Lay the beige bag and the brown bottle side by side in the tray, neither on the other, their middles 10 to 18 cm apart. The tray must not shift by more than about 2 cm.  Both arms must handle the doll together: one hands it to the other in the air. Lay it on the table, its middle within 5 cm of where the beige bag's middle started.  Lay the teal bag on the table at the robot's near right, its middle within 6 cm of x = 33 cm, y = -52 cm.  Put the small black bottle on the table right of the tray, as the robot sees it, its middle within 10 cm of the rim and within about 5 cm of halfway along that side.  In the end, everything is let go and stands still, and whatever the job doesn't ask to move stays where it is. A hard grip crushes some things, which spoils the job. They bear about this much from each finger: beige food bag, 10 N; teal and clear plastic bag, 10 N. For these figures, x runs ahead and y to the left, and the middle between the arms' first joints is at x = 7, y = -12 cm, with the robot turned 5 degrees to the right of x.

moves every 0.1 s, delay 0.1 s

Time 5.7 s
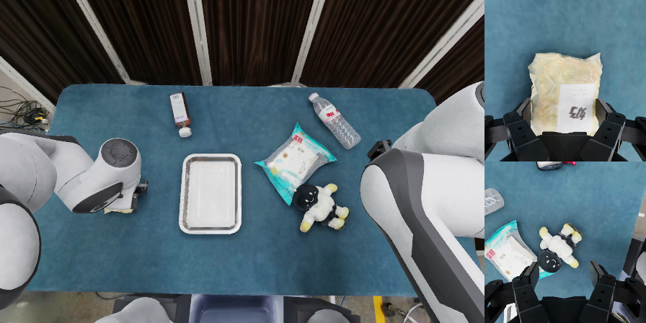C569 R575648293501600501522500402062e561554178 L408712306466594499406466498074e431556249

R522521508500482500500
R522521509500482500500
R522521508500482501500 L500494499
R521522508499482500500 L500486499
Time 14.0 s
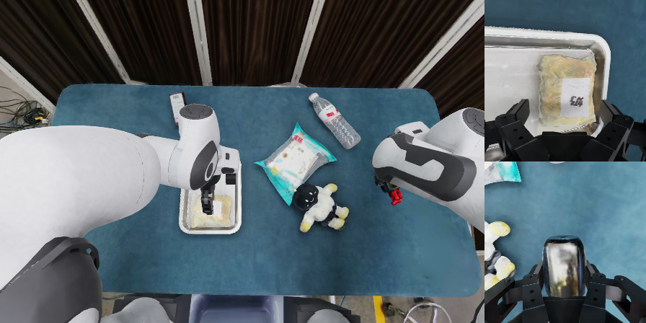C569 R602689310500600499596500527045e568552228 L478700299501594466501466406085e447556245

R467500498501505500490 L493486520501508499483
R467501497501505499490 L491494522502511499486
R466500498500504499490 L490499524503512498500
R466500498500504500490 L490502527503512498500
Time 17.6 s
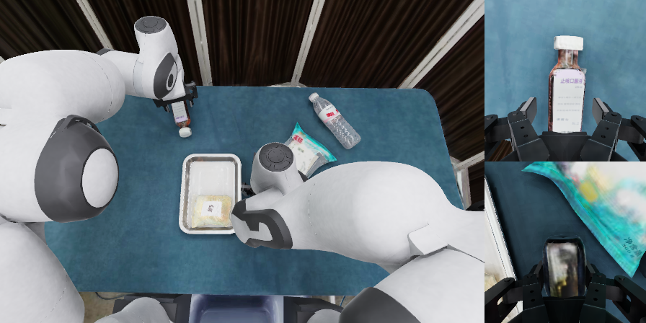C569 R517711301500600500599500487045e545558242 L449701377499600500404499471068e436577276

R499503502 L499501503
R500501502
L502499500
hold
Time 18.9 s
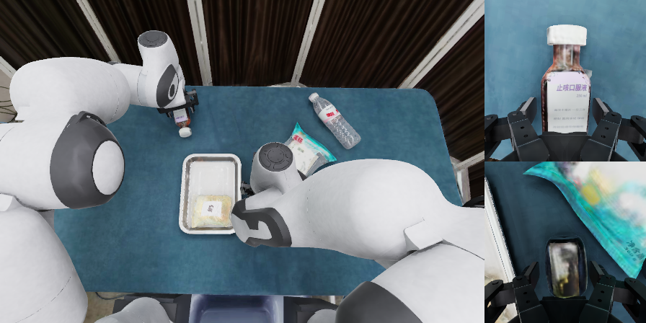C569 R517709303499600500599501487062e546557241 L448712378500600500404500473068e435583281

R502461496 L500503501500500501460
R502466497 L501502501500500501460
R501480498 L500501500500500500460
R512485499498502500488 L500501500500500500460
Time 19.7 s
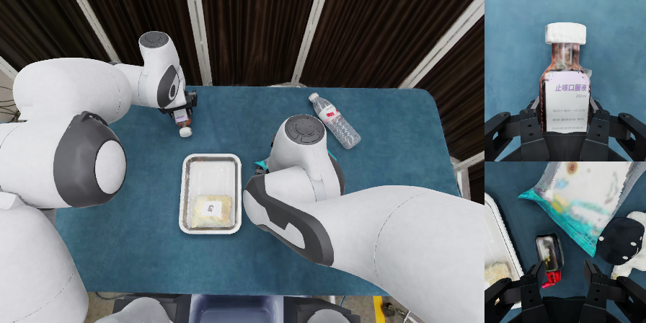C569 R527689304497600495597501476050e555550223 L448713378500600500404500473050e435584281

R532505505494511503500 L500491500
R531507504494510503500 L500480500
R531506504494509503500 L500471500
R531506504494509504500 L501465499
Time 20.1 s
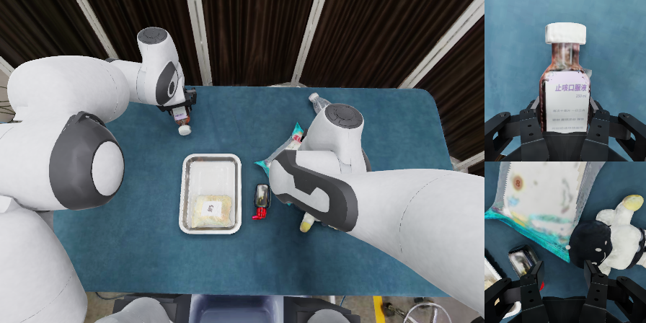C569 R544692306491599487591502458050e558551228 L448706378500600500404500473050e435581279

R532506504494510504500 L501465498
R531506504494510503500 L501480498
R531506505495510503500 L501494498
R516503503497505502500 L501503499
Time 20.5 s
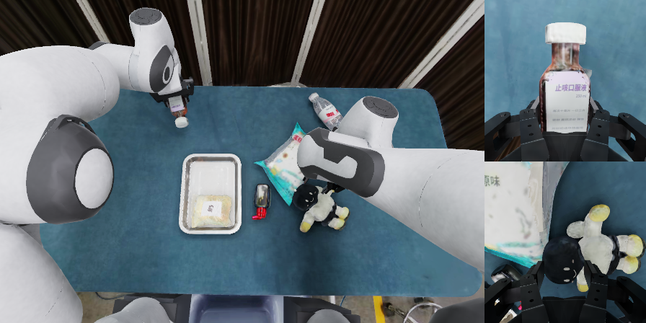C569 R556694307486597481584502446050e560553233 L448697378500600499404499473050e435576275

R514503502497504502500
R513503501496506502500 L501497501
R520504503496507503500 L501498499
R513502503498503502500
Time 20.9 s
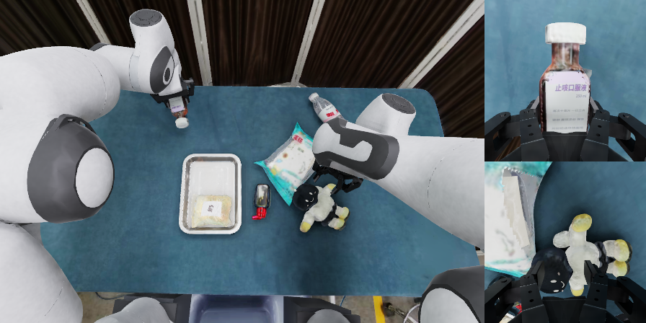C569 R564696308482596478579501439050e561554237 L448697378500600500404500473050e435577276

R506500502499502502500
R504501501498503501500
R510502501498503501500
R508502501498502501500
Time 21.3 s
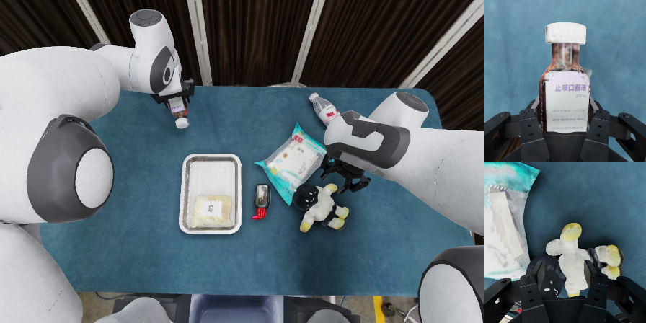C569 R568697309479595477576501435050e563555239 L448697378500600499404500473050e435577276

R505501501499502501500
R504500501499502502500
R506501501499502502500
R506501501498502501500
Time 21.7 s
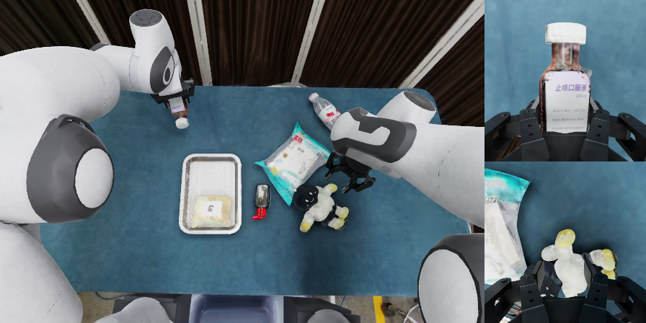C569 R572697310478594476574500433050e563556241 L448697378500600499404500473050e435577275

R503501501
hold
R498499499
R498499499
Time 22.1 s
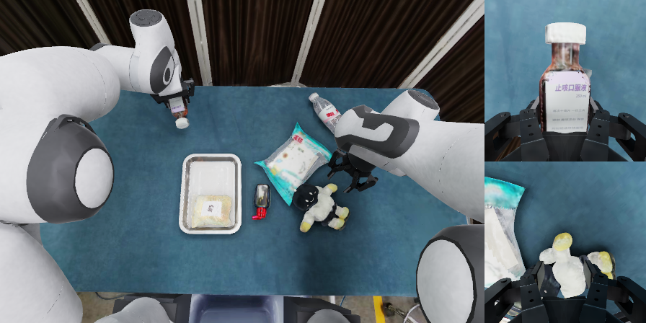C569 R573698310477594475573500432050e564557243 L448697378500600500404500473050e435577275

R498499499
hold
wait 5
R499511501 L505498489
R499521502 L510495478
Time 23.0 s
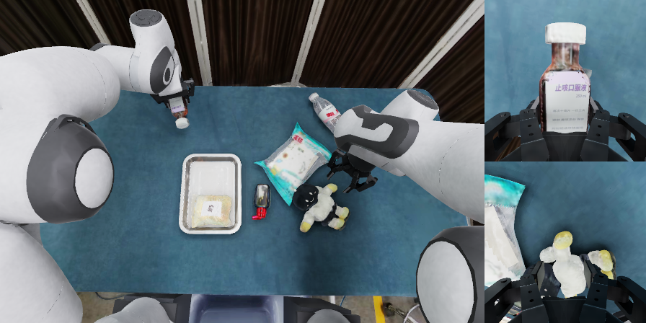C569 R573698310477594475573500432050e564557243 L448697377500600499404500473050e435576275

R499531503 L513495472501498500490
R499533503 L512496474501495501490
R500523503 L511500478500488501490
R501516502 L511500479500483500490
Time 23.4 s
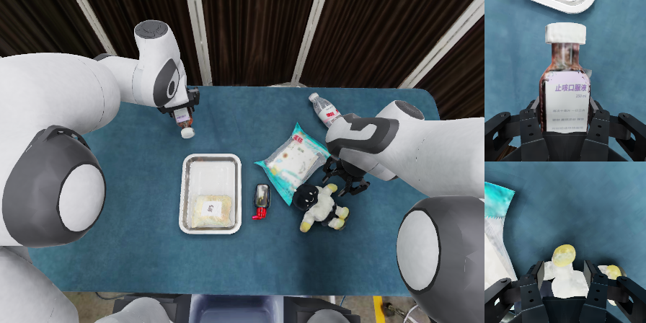C569 R572709310477594474573499432050e563561250 L453696367500600500406500467050e437570269

R500507503501500501460 L511499479501481500490
R499504502501500501460 L510500476500481500490
R500502502500500501460 L511500475500481501490
R500502501500500501463 L512500476500481501490
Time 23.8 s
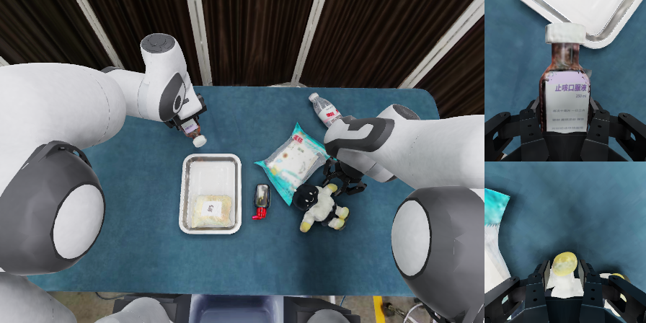C569 R572711310477594475573500432032e563563253 L458696357500600500419500442050e440565263

R500502501500500500472 L512500476501482501490
R500502501500500500479 L511500476501482500490
R500503500500500500481 L511500476501481500490
R500502500500500500481 L511500476500481500490
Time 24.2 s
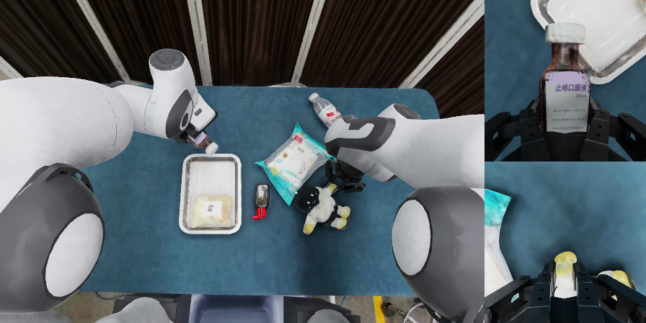C569 R572711310476594475573500432019e564563253 L463696347500600500438500421050e442561257

R500496500500500500481 L512499476500481500490
R500490500 L512499476500481500490
R500475500 L511500477500482501490
R500463499 L511501478500482501490
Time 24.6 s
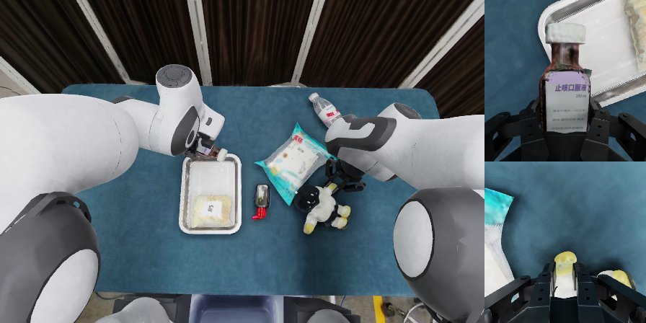C569 R572709311476594475573501432019e564562252 L469695337500600500464500407050e444558251

R501472498 L506501489501489500490
R501475497 L504502491501490500490
R500474498 L504503489500486500490
R500470499 L506502489500489501490
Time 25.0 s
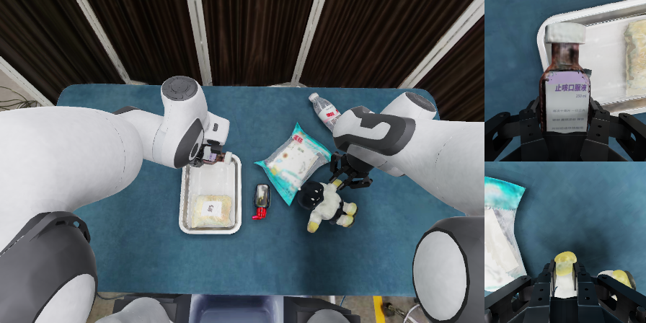C569 R572697311476594475573500432019e564557243 L472697330500600500486500401050e445556248

R500481499 L507503489501490500490
R501499497 L505505489500487500490
R500504499 L505514488500492500490
L506517491
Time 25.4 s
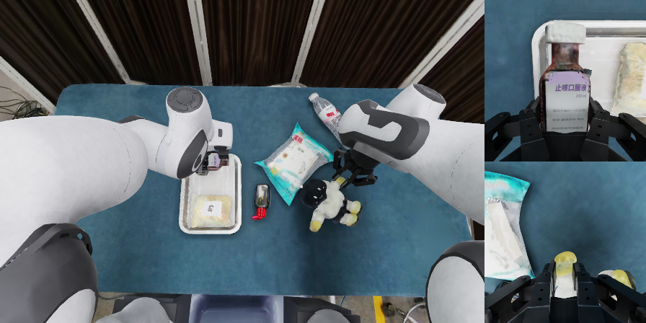C569 R572693310476594475573500432019e564555239 L474698325500600500500500400050e446556247

R500497500 L504518495
R500497499 L501512498
R500498499 L501508500
L500508501
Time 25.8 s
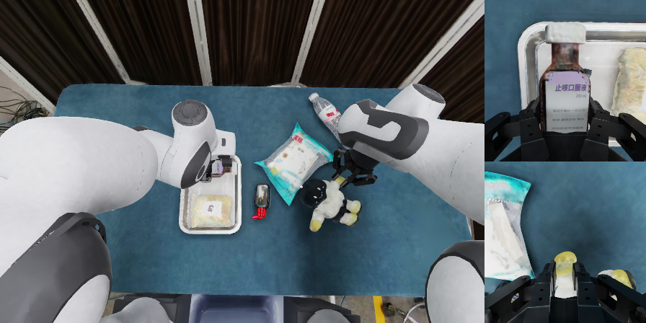C569 R572692310476594475573500432019e564555239 L476704323500600500501500400050e448558250

L500511501
L501510502
L501507502
L500507502
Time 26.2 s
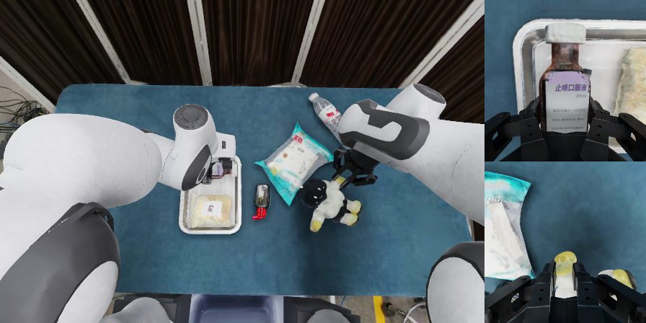C569 R572692310476594475573500432019e564555239 L476708322500600500501500400050e448559252

L500508502
L500507502
L501503502
L500501502
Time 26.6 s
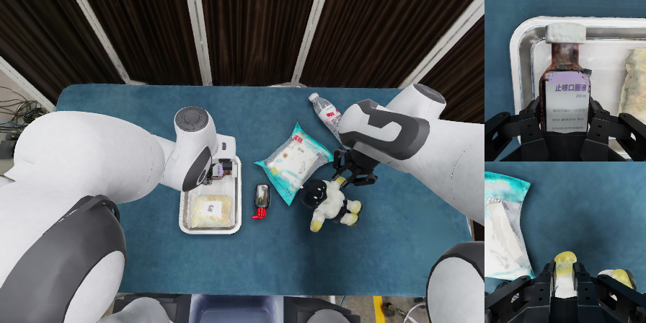C569 R572692310476594475573500432019e564555239 L476710322500600500501500400050e449560254

hold
hold
hold
hold
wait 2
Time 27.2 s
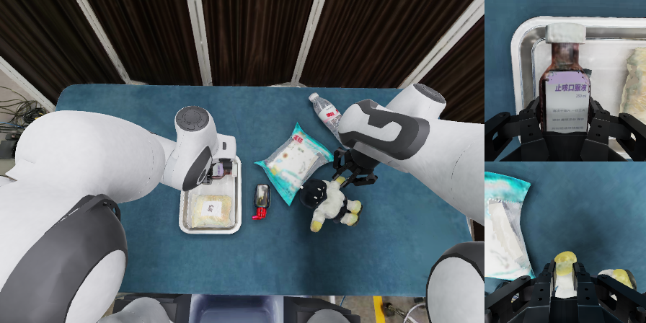C569 R572692310476594475573500432019e564555239 L476710323500600500501500400050e449560254

hold
R490495504 L500500500500500501518
R479491507 L500499500500500501518
R473491509500504500490 L500499500500500500518
R476495507500508500490 L500499500500500500512
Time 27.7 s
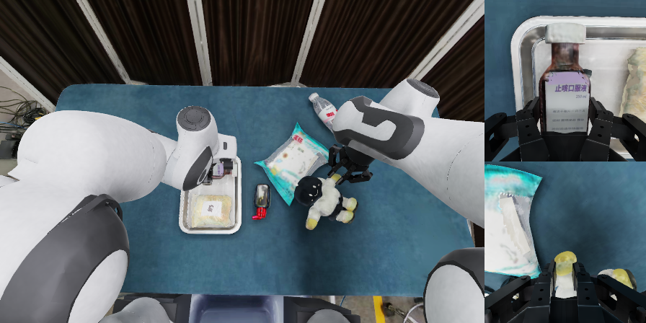C569 R565689313476594475571500430019e563555238 L476710323499600500501500400065e449560254

R481499507501513501490 L500486499
R480499508501517500490 L501473498
R476499507501518500490 L501467496500499497508
R475500507501518500490 L501473493500498495508
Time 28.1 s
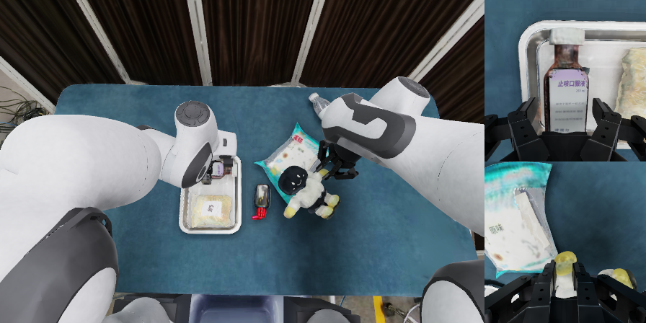C569 R558689315472594480556500417019e562554237 L476703323500600501501501400069e448558250

R475501508501518501490 L501484492501497489506
R476501509501518500490 L502487492501495484500
R475500509501518500490 L503488491502494481500
R474500508501518500490 L503490490502495482500
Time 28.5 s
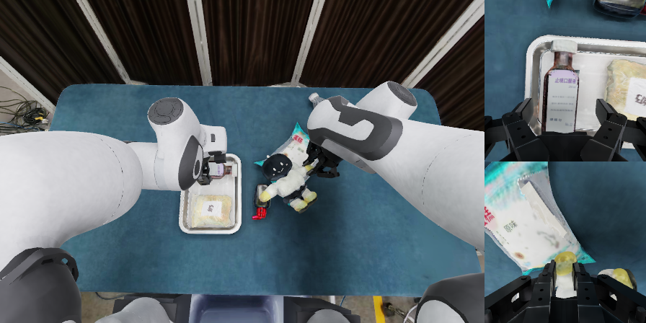C569 R548689319467594489532500405019e560554236 L476696321517599503508501400076e444554242

R476501506501518501490 L506490491502495482500
R479501507501518500490 L505490491502494482500
R480500505500518500490 L503489491502494482500
R479500505500518500490 L503490491503494483500
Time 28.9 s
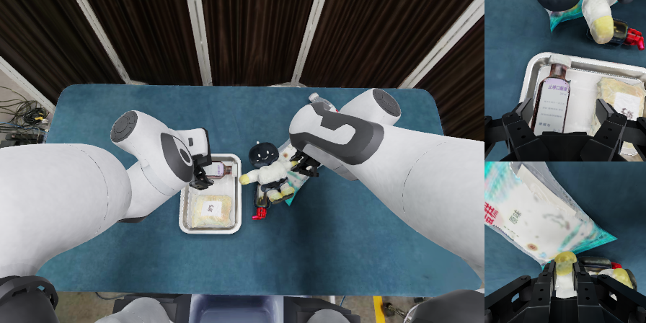C569 R537689322466594499502500400019e557553235 L478692317544589509518500402076e442552236

R477500503501511500490 L502494494502497490500
R474501502501504500490 L500498498501500497500
R472500500 L501499500
R477501499 L502499500
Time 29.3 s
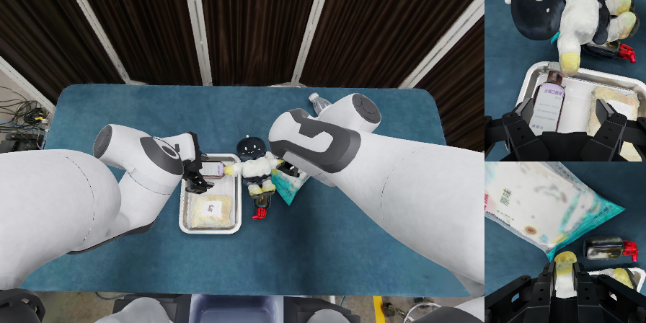C569 R526688322465594503492500400019e555553234 L478691316551585512521501402076e442551234

R482502498
R491502499
R492501500
R492501499
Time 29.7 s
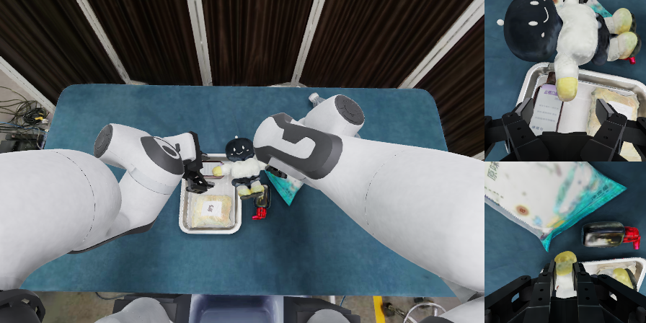C569 R521688322465594503492500400019e553553234 L479691316551585511521500402076e442551234

R489501499
R491502499
R494502499
R494502499
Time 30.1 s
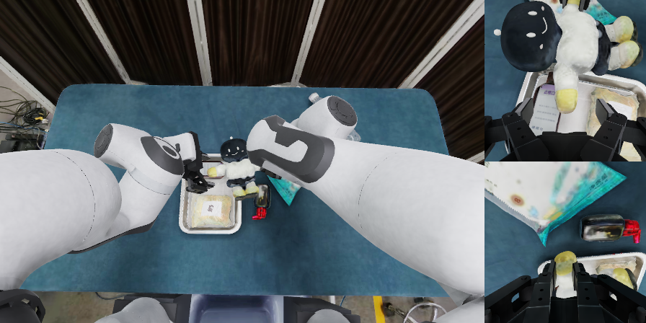C569 R517688321465594503492500400019e552553234 L479691315551585511521500402076e442551234

R493501499
R494501500
R497501500
R500502501
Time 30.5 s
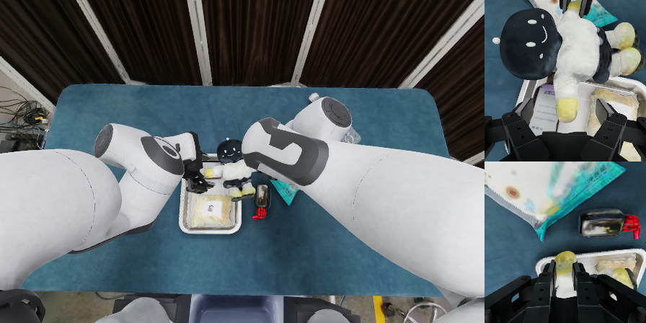C569 R515688320465594503492500400019e552553234 L479691315551585511521500402076e442551234

hold
hold
hold
hold
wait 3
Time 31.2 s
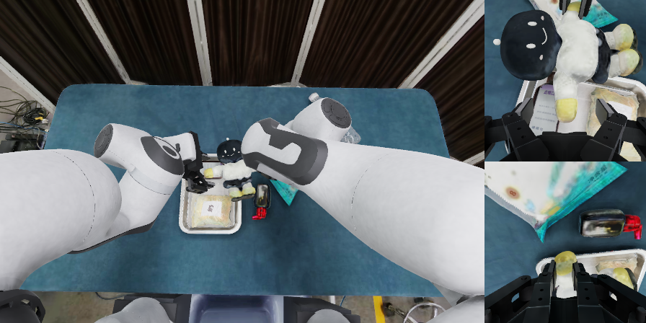C569 R515689320465594503491500400019e552553234 L479691315551585511521500402076e442551234

hold
L500498499500499500460
L500497497500498500460
L501498498500499500460
L501500499500499500460
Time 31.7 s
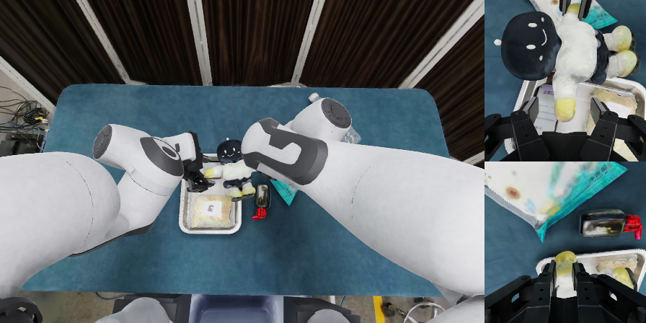C569 R515689321465594503491500400019e552553234 L479690315551585512522500402054e442551233

L500501501500499500460
L500501501501500500460
L500501501501500500466
L500501501500500500475
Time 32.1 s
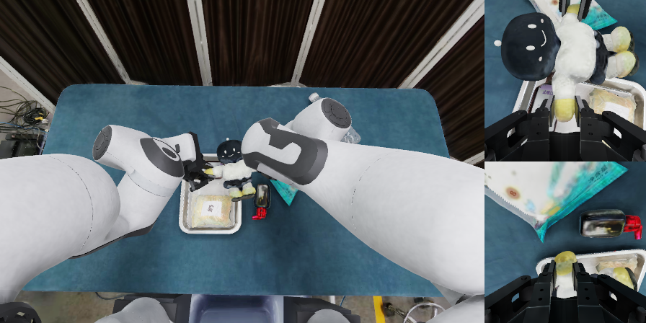C569 R515689320465594503491500400019e552553234 L479690315551585512522500403022e442551232

L500501500500500500481
L500501500500500500481
R499499500500501500537 L500501500500500500481
R499498500500501500537
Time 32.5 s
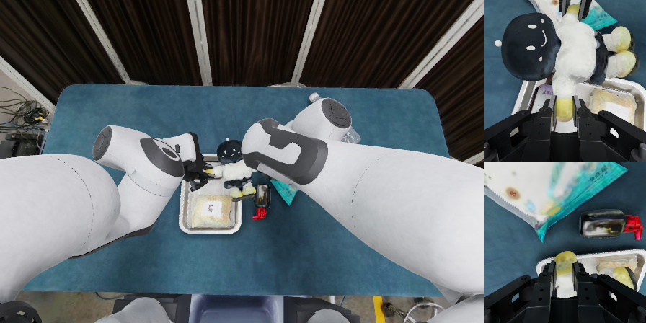C569 R515689321465594503491500400019e552553234 L479690315551585512522500403019e442551233

R499498500500500500537
R501499499500500500528
R504494497500500500519 L489499500
R506487496500500500510 L477500498
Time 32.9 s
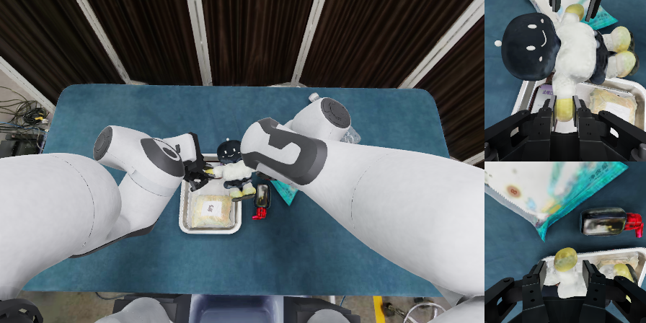C569 R514688321465594504491501400050e552553233 L479690315551585512522501403019e441551233

R507483497500500499531 L466500496
R508485499499500499529 L466499494
R507491502499501499526 L467499495
R508493503499502499517 L467499495
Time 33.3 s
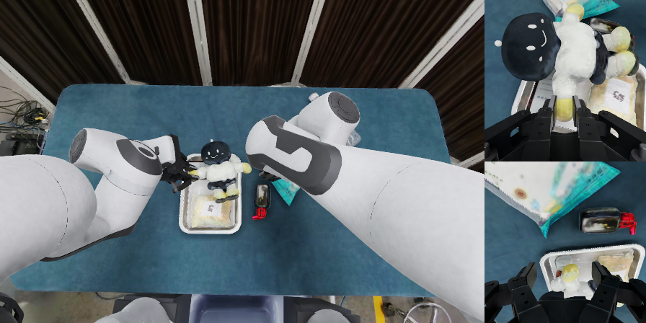C569 R517682321466594504489501401077e554552229 L464691313551585513523501403019e438550231

R507495506499503498508 L466499495
R506498507498503498500 L467499494
R505503510498505497500 L467500494
R505507512497507496500 L467500495
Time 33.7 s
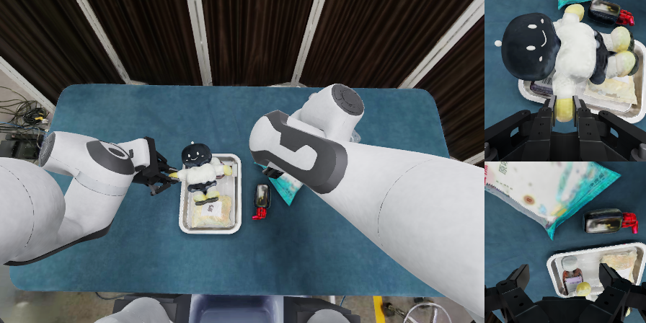C569 R519680324468594505485500401085e554552229 L452691312551585513523501403019e436550230

R504509513498508495500 L467500495
R503509513498508495500 L467500495
R504510513498507495500 L467500495
R504510514498507496500 L466501496
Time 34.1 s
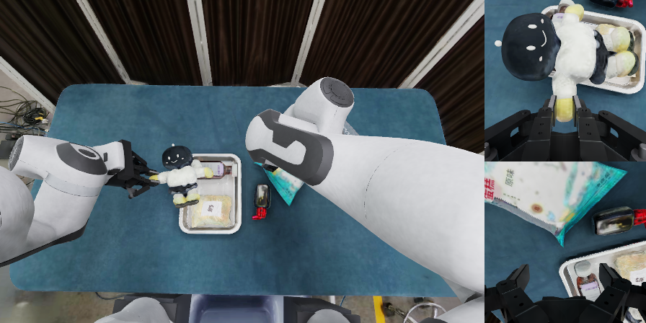C569 R520684329474596506473498404085e553554235 L437691310551585513523501403019e432550230

R505510516498508496500 L467501496
R504510514498507496500 L467501496
R504510514498507495500 L467501495
R504509514498508495500 L467500495
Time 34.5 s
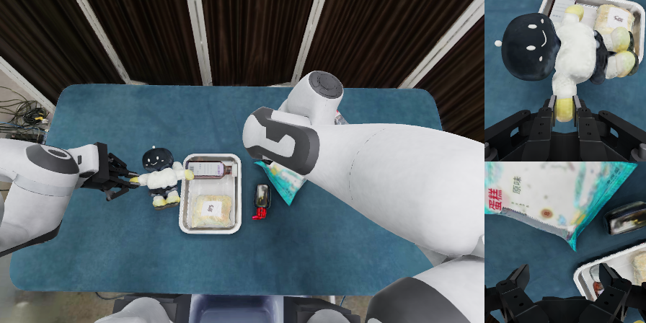C569 R521688335479598506462497407085e551556241 L423692308551585513523501403019e429551231

R505509515498508495500 L467501495
R504510514498507496500 L467501496
R504510514498507496500 L467502495
R505510514498507496500 L467502495
